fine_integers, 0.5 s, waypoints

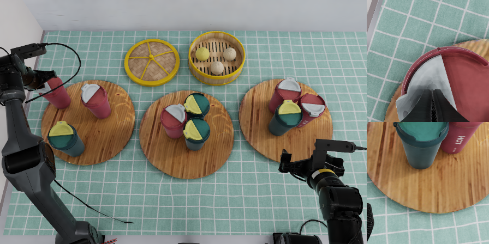R 229 -316 223, 67 -10 -74, -9 -99 5, 99. L 479 494 165, 34 13 -93, 34 -94 -1, 0. Camera 6 1 969, 39 2 -92, 2 -100 -1
22927,-31608,22251,28587,-1065,11004,9908,47901,49370,16524,-29779,-5146,-5561,0

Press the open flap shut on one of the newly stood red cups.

22920,-31603,22226,28597,-1054,10974,9960,47215,48300,18322,-29723,-4998,-5758,0
